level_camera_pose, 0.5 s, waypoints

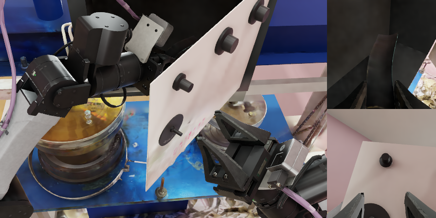R 85 359 279, -66 -72 23, 52 -22 82, 41. L 23 432 513, 68 31 66, 70 1 -72, 29. Camera 970, 3 75 66, 100 -5 0
R521590320434428523552478582041 L506608378568531566570501428029

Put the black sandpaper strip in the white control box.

R521590320434428523552478582042 L512617384567538564568504426000
